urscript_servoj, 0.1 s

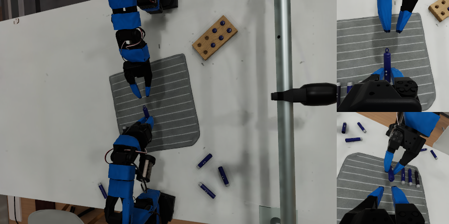R joints 4 -19 42 9 -62, 12 -29 124, 1 85 -53, 91 21 36, 14. L joints -9 0 13 49 -82, -3 41 88, 1 -48 -88, -99 -10 4, 12. Camera -263 -25 665, 34 7 -94, -94 -1 -34
servoj([0.0746, -0.3308, 0.7305, 0.1630, -1.0811]) # right
rq_move(224) # right
servoj([-0.1575, -0.0016, 0.2208, 0.8489, -1.4284]) # left
rq_move(229) # left

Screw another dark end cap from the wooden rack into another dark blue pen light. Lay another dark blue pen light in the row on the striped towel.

servoj([0.0172, -0.3920, 0.7407, 0.2619, -1.0077]) # right
rq_move(223) # right
servoj([-0.1972, 0.0574, 0.1563, 0.9920, -1.3448]) # left
rq_move(255) # left
